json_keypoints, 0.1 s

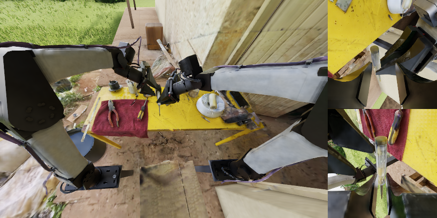R 302 21 151, 14 80 -59, -1 -59 -80, 14. L 352 42 174, 0 -82 -57, -1 -57 82, 43. Camera 18 24 515, 54 -5 -84, -5 -100 2
{"right": {"points": [285.2, -74.4, 221.5, 301.8, 31.3, 164.5, 301.6, 10.9, 137.0]}, "left": {"points": [352.2, 141.1, 242.7, 351.5, 24.6, 200.2, 352.2, 60.2, 148.7]}}

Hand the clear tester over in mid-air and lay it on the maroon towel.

{"right": {"points": [285.2, -74.4, 221.5, 301.8, 27.1, 158.8, 301.7, 15.2, 142.7]}, "left": {"points": [352.3, 133.4, 223.4, 353.1, 18.5, 177.2, 352.5, 55.2, 127.4]}}
